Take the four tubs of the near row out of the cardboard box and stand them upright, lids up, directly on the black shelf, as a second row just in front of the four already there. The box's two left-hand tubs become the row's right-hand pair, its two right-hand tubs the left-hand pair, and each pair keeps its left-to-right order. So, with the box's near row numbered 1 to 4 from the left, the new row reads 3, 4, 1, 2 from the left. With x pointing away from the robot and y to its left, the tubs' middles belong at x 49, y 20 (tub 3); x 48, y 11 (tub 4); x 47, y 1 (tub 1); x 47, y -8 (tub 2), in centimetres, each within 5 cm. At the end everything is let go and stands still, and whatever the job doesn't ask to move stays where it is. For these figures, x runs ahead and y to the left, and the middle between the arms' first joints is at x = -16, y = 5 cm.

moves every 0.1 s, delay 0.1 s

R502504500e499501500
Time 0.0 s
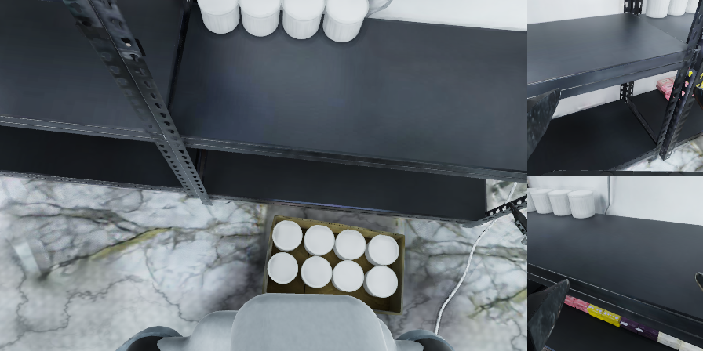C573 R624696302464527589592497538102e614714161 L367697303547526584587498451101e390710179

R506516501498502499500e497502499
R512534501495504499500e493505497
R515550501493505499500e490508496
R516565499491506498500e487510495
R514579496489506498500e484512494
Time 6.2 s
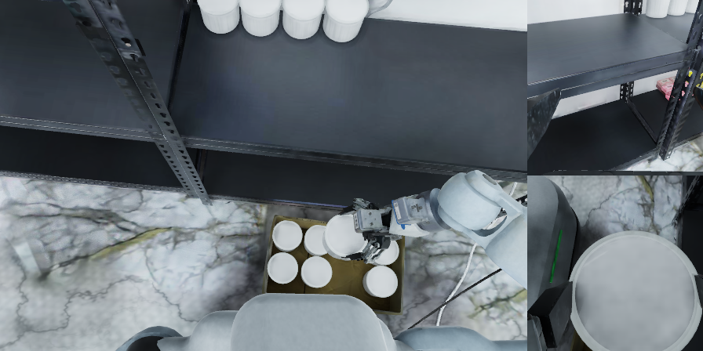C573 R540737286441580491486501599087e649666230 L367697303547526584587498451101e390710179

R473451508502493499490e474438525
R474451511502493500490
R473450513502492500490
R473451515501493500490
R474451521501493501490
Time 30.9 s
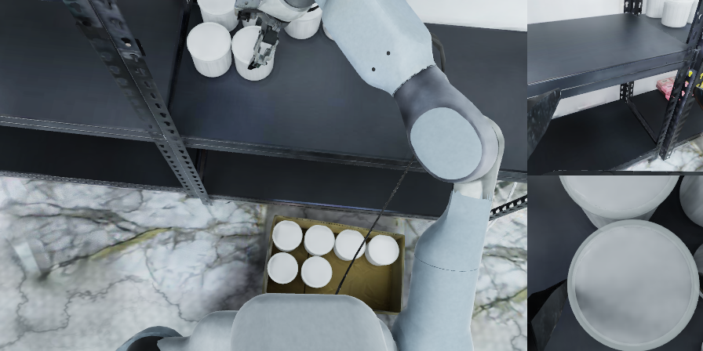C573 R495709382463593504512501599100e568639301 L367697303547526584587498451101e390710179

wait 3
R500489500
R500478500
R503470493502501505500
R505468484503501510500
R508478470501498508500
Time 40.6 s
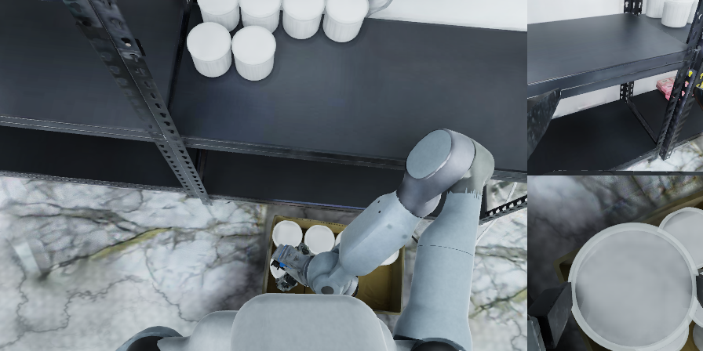C573 R517813278473595513546501589089e586678309 L367697303547526584587498451101e390710179

R502446530501488501490
R502446532501488502490
R503445528502488501490
R503443523503487501490
R502441515502486501490
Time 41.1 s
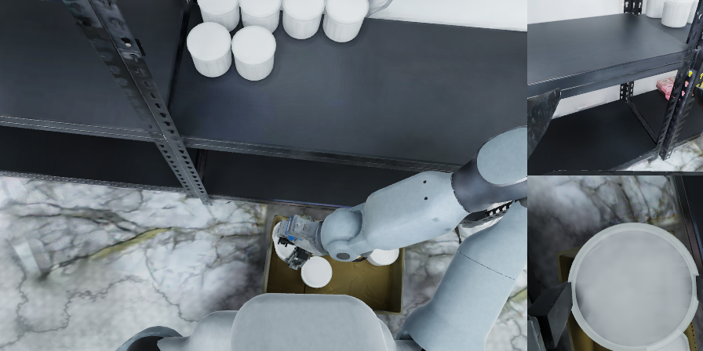C573 R519786290470595506524502597089e600647296 L367697303547526584587498451101e390710179

R503440513502486500490
R502440511502489500490e507448453
R501440510502492501490e503450450
R502441508502494500490
R503441508502495500490
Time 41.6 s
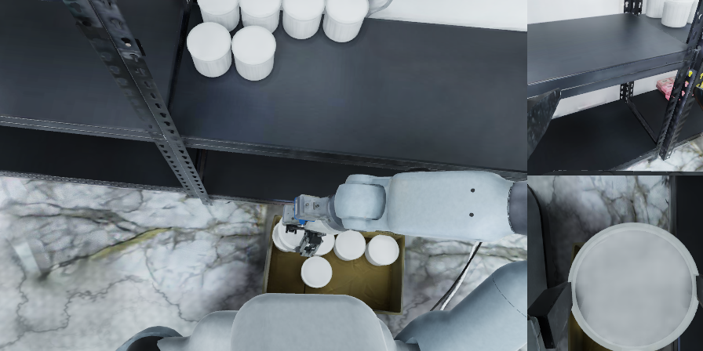C573 R520760293469595499504502600089e605624276 L367697303547526584587498451101e390710179

R501440508503495501490
R501440508503495501490e496469447
R501440509502495500490e488469448
R504440513503496499490
R502440516503496500490
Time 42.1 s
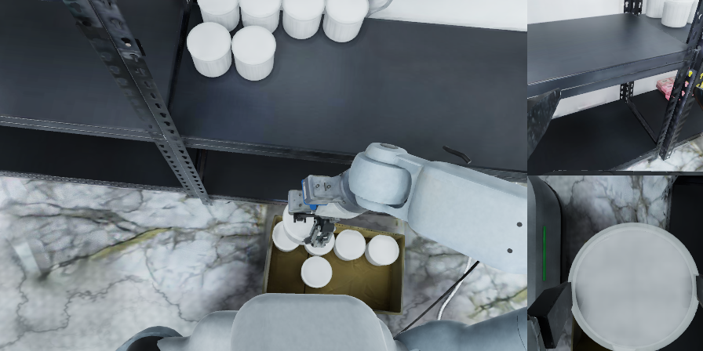C573 R522728294469595495493503600089e605609250 L367697303547526584587498451101e390710179

R501441517502495501490e492488470
R501442523502495501490e486487478
R503445529503496500490
R502451538502497500490
R501457544502497501490
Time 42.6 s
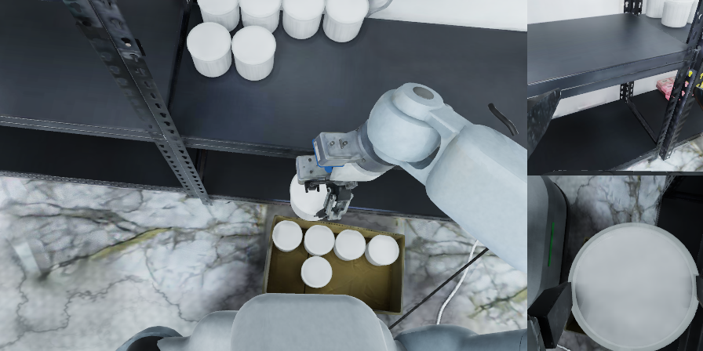C573 R524700303470595493483502599089e601604240 L367697303547526584587498451101e390710179

R500465543
R500471537501499501490
R499484522
R499493510
hold
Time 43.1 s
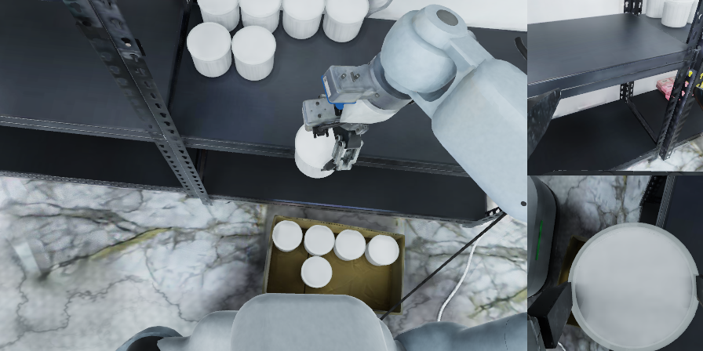C573 R525687318470595494481500598089e596604247 L367697303547526584587498451101e390710179

hold
hold
R498500506e497500504
R496500521500503500490e493502515
R495502541500507500490e488506529
R493505559500511500490e484511541
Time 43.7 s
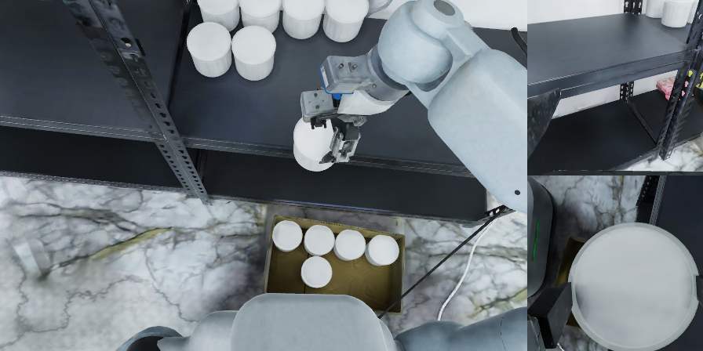C573 R524687324470595495483500599089e594605252 L367697303547526584587498451101e390710179

R491510571500513500490e480516549
R490515577501514500490e477522554
R491521578501515500490e477528554
R491525573500514501490e477532552
R492528566500513501490e477534546
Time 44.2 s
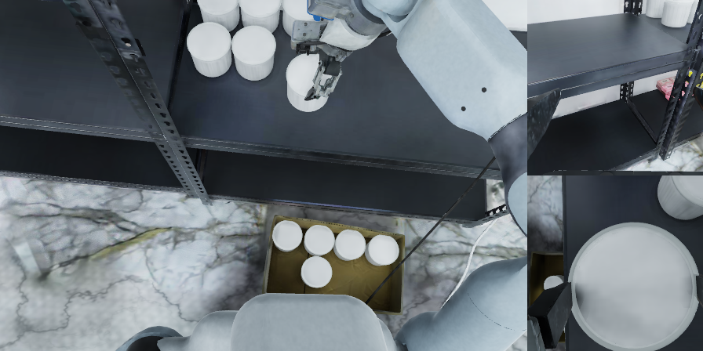C573 R522695359470595502507500600089e584614276 L367697303547526584587498451101e390710179

R494527555500512501490e480532538
R496523540500509500490e485527528
R498514524500505500490e491518517
R498505511e496508507
R500500504
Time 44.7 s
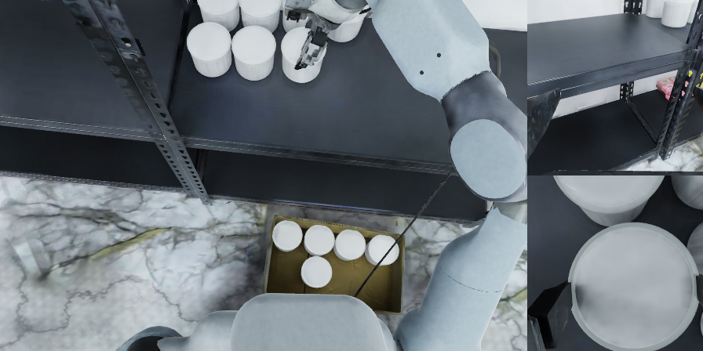C573 R521705380471595506521500598089e577627292 L367697303547526584587498451101e390710179

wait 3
R500501500
R500504500
R500506500
R500507499
R500507499
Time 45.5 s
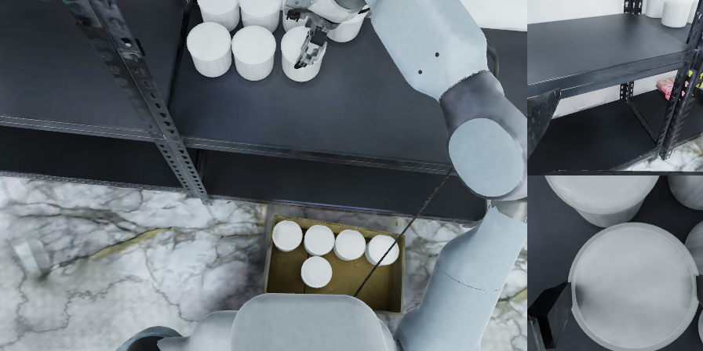C573 R521707380471595506522500598089e577628292 L367697303547526584587498451101e390710179

R500506499
R500506499
R500506499
R500507499e497498499
R500500500
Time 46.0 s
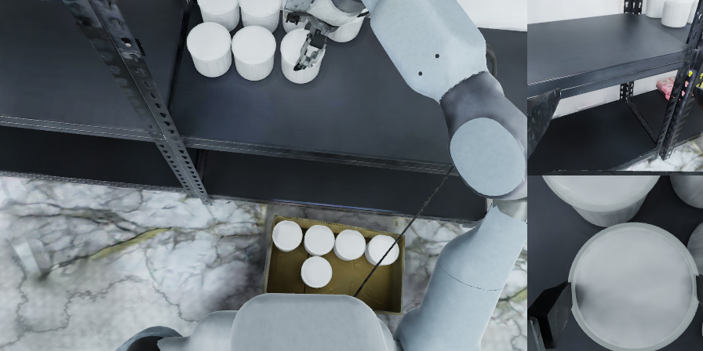C573 R520708380470595507522500598089e578628292 L367697303547526584587498451101e390710179

R500500500500500500490
hold
hold
hold
hold
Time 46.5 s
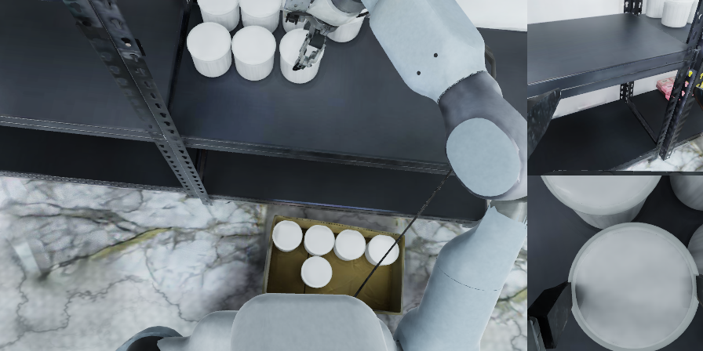C573 R520709380470595507522500598089e577627292 L367697303547526584587498451101e390710179

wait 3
R500501500500500500514
R500501500500500500514
R500501500500500500511
hold
hold
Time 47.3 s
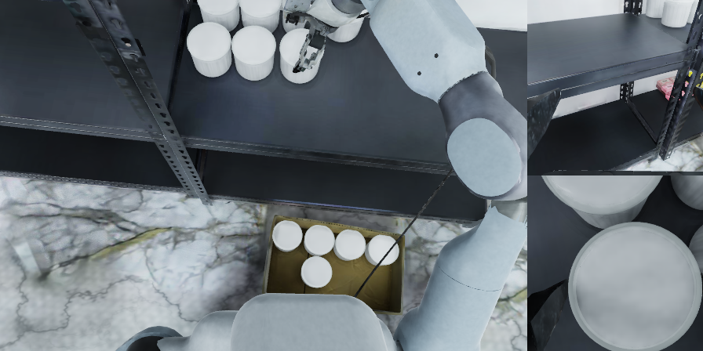C573 R520709380470595507522500598101e577627292 L367697303547526584587498451101e390710179

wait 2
R500488500
R500477500499500499500
R503470493501500504500
R505469485503501509500
R509479471502500506500
